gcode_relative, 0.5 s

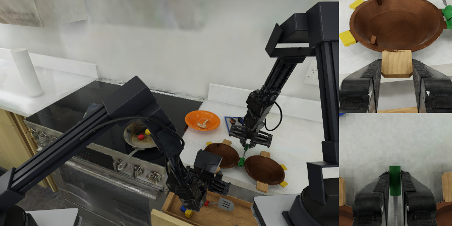R 403 -346 38, 42 -28 -86, -54 -84 0, 13. L 295 -182 28, 78 -52 -35, -55 -83 0, 34. Camera -186 16 596, 84 -6 -54, -8 -100 0

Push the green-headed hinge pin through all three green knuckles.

T1 G91 G1 X-0.5 Y-0.1 Z-0.3 A-0.1 B0.0 C0.2 S0.0
T2 G91 G1 X-3.9 Y1.3 Z0.7 A0.0 B-0.3 C3.1 S0.0
